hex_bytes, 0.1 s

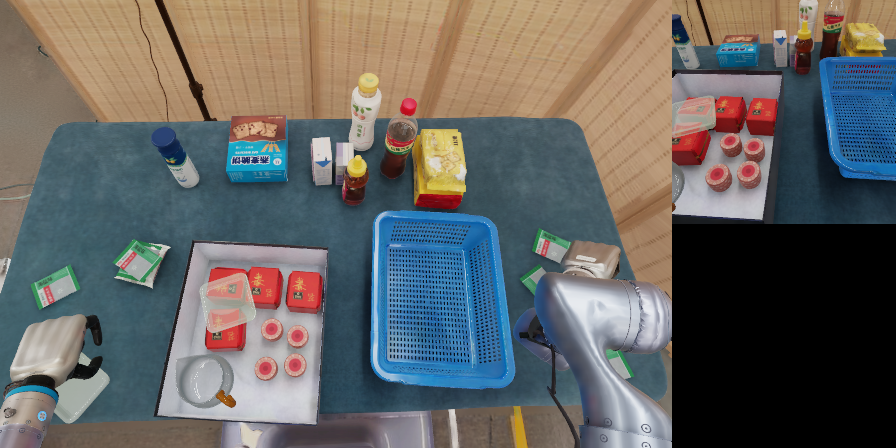R 510 761 228, 14 99 -9, 45 2 89, 54, tips -20 85 121, -36 131 136, -34 80 85, -48 80 71, -62 79 58. L -390 701 82, 14 99 4, -21 -1 98, 19, tips -8 93 113, 8 115 139, 19 78 94, 34 77 79, 51 79 68. Camera 831, 2 91 42, 100 -2 0

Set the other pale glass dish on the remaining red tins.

8008008008008008006F780080080080080080080080080080080080080080080084B7D780E80180D7A7C2E800800800800800800800800800800800800800800800
